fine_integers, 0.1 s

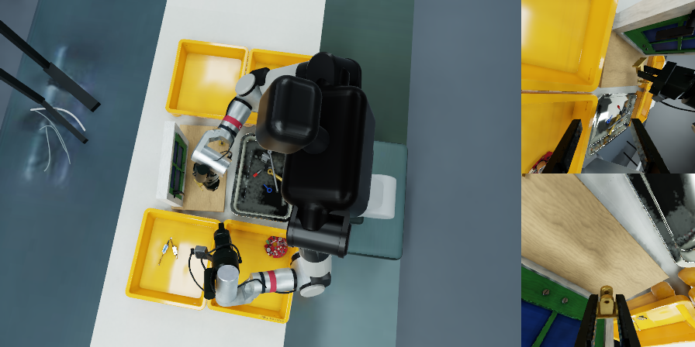R 376 57 102, 20 12 -97, -70 71 -6, 18. L 269 247 144, 23 -67 -71, 24 -67 70, 63. Camera 127 276 1457, 3 -20 -98, -99 -14 0
37584,5697,10172,-11134,26868,503,1802,26941,24696,14447,23320,3986,1613,6260

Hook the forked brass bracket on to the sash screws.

39880,4426,10574,-7576,27952,435,0,26934,24697,14438,23321,3982,1609,6255
